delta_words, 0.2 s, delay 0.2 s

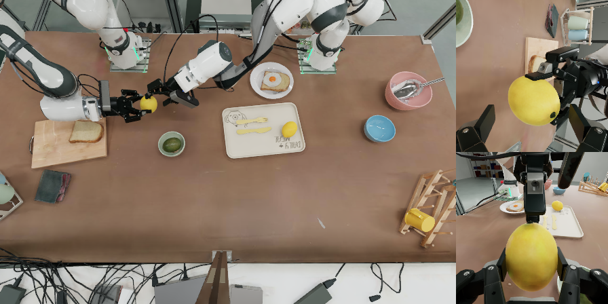R -314 822 487, 94 26 24, 24 0 -97, 62. L -284 804 492, -81 55 -21, -53 -84 -14, 88. Camera 1035, 1 95 33, 100 -1 0

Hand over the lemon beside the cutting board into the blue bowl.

R close 40 L left 29 down 17 near 8 tipleft 1 open 1
